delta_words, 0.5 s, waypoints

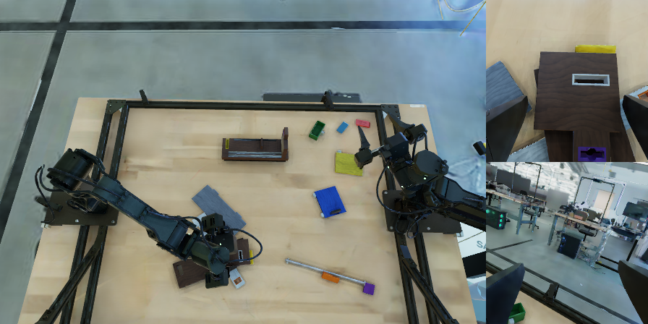R 359 815 490, -35 -3 94, 90 -30 33, 80. L -39 984 175, 56 82 6, 11 0 -99, 79. Camera 1023, 0 91 42, 100 0 0

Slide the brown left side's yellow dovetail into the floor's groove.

L right 4 down 6 tipnear 1 close 23
